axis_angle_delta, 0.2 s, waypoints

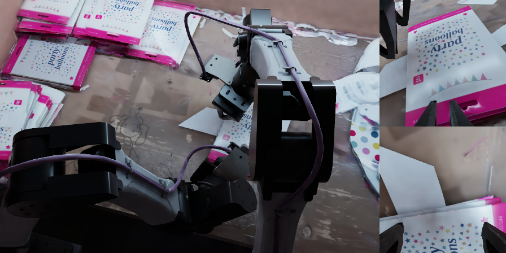R 406 -100 57, 5 23 -97, 94 -33 -3, 70. L 276 -126 43, 87 -17 -47, -32 -91 -26, 11. Camera -78 -127 833, 46 12 -88, 25 -97 0

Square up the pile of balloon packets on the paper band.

right position: 1.7 -1.5 0.6; rotation: -0.08 0.07 -0.99 13.4; gripper: 7.5
left position: 0.6 -0.6 2.2; rotation: 0.62 -0.28 -0.74 12.7; gripper: 1.8
